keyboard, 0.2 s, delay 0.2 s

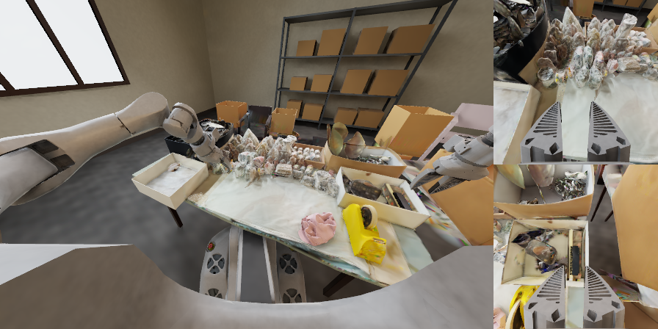R 709 407 397, 10 97 23, 91 0 -41, 48. L -126 420 566, 21 86 46, 95 -6 -32, 73. Base. Camera 587, 0 58 81, 100 1 0

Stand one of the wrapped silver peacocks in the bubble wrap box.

R> z2 L> a1 r5 w8 i1 j1 x1
